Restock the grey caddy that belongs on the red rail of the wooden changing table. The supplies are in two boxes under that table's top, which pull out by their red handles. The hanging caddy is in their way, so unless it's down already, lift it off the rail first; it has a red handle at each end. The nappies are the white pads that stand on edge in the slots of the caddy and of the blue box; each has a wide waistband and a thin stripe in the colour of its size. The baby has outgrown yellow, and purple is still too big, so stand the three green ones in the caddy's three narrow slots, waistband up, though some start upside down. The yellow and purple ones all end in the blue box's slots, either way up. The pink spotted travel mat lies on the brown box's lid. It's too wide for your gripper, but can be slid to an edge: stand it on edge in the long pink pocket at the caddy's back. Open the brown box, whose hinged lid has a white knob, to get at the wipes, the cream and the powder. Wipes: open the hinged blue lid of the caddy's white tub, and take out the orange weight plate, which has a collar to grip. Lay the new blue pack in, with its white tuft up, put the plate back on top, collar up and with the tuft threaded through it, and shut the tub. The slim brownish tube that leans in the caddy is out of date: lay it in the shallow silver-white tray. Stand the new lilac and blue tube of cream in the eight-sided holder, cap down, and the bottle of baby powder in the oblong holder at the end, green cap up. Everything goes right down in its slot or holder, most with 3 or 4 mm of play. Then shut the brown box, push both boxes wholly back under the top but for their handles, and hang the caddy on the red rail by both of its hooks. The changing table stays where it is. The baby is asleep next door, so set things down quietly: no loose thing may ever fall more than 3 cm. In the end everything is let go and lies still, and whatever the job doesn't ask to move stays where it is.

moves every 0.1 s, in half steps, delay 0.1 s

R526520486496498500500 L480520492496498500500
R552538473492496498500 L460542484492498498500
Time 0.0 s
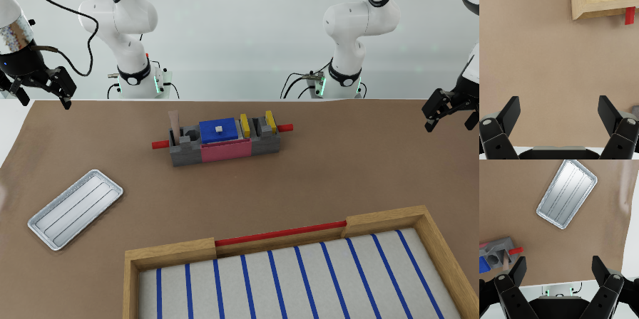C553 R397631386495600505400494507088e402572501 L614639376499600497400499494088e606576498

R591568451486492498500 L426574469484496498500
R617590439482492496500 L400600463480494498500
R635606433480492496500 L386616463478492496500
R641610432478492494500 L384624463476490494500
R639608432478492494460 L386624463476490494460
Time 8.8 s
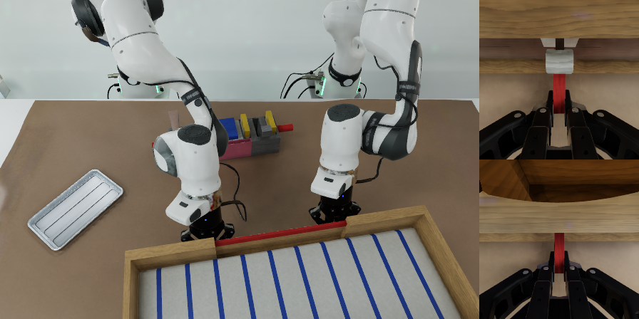C553 R484709332506591460401500484014e427608454 L562709348506591459401500484014e594592467

R479500604 L479498594
R473500614 L479494596
R469496616 L481490598
R471492602 L483490582
R471490608 L481488588
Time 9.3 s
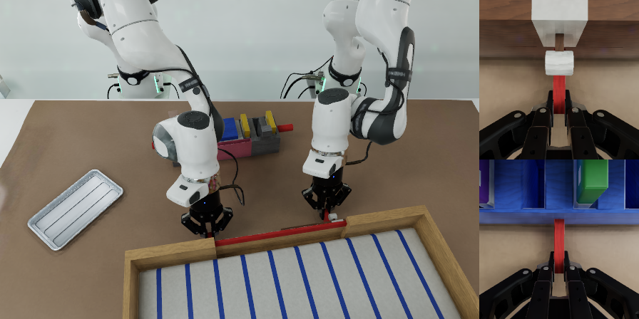C553 R483711345506592461401500485014e426600460 L560711363507592460401500483014e594587475

R471490612 L479488594
R475488598 L481486578
R477488588 L479484584
R479490578 L479486590
R483492562 L481486576
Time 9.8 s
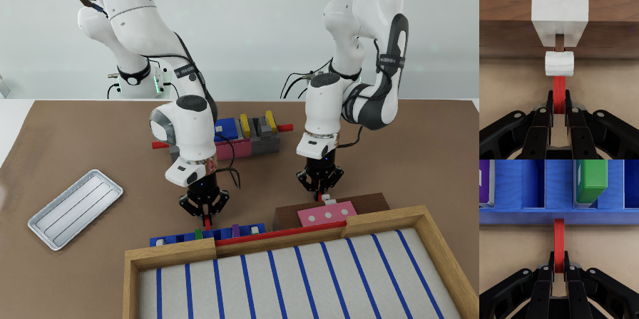C553 R480711358506592461401500485014e425592467 L558711379507592461401500483014e595582484

R485496554 L481486584
R487498548 L481486588
R488498542 L481486574
R490498542 L479486582
R490498540 L479488588
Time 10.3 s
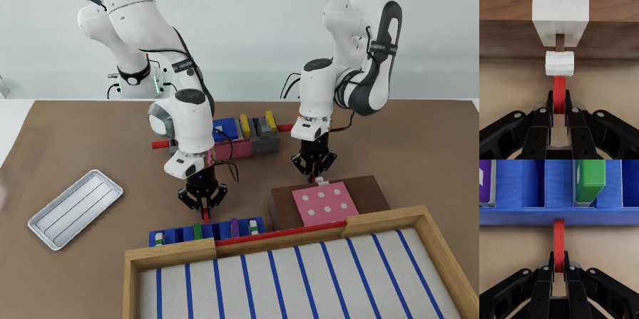C553 R479711361506592461401500485014e424590469 L556711392507592461401500483014e596578492

R490498538 L479488576
R492498536 L479490576
R492498534 L481492572
R492498534 L481494566
R492498532 L481494558
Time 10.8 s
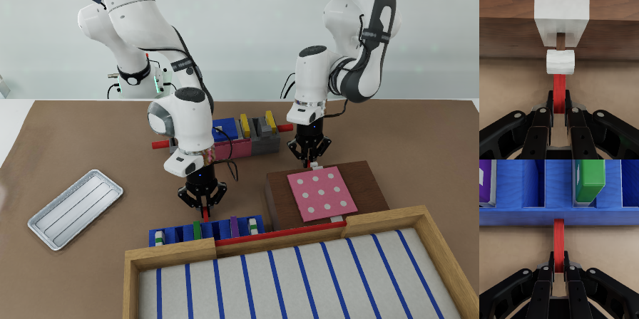C553 R478711363506592461401500485014e424589470 L554711405506592461401499483014e597576500

R494498526 L483494550
R496498516 L486494542
R498498504 L488494534
R500498496 L488494530
R502498490 L488496526
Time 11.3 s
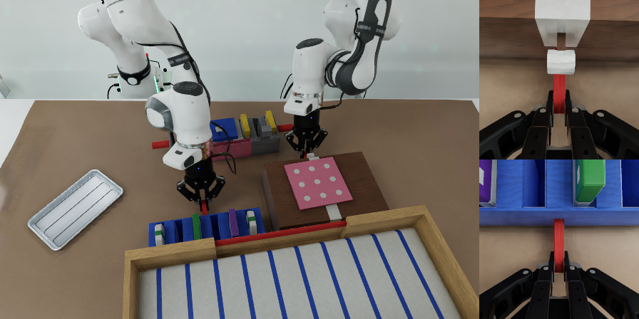C553 R477710368506592461401500484014e423587473 L552711413505592461401499483014e599575505

R502500490 L488496526
R502500490 L488496526
R502500490 L488496522
R502500490 L488496518
R502500490 L490496512
